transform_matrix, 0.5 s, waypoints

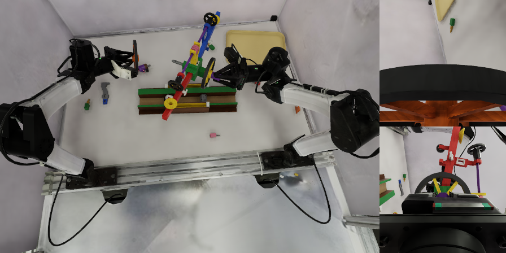R 251 -115 285, -1 100 2, 0 -2 100, 21. L 418 193 215, 53 -75 -39, -37 20 -91, 26. Camera -145 5 885, 36 -2 -93, -9 -100 -2
right matrix: -1.000 -0.002 -0.014 0.251 -0.014 -0.022 1.000 -0.115 -0.002 1.000 0.022 0.285; gripper: 0.021
left matrix: -0.762 -0.371 0.530 0.418 -0.624 0.204 -0.754 0.193 0.171 -0.906 -0.387 0.215; gripper: 0.026

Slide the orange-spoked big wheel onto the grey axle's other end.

right matrix: -1.000 -0.004 -0.001 0.252 -0.001 -0.024 1.000 -0.116 -0.004 1.000 0.024 0.281; gripper: 0.000
left matrix: -1.000 0.002 0.025 0.362 -0.025 0.004 -1.000 0.077 -0.002 -1.000 -0.004 0.281; gripper: 0.000
